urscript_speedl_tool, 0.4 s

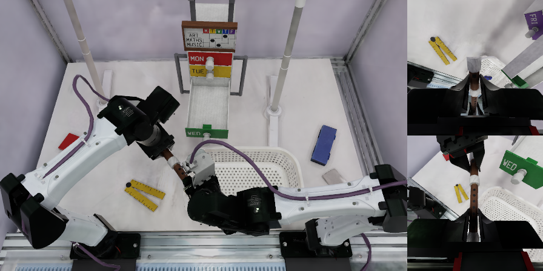R -48 737 286, -54 43 72, 81 6 58, 20. L -128 740 396, -1 92 38, 77 -24 59, 23. Camera 944, -2 86 51, 100 2 0

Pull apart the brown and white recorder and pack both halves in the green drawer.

speedl(in_tool([-0.002, 0.000, -0.001, 0.01, 0.00, 0.00]), a=5) # right
rq_move(255) # right
speedl(in_tool([0.003, 0.002, 0.000, 0.00, 0.01, 0.00]), a=5) # left
rq_move(255) # left
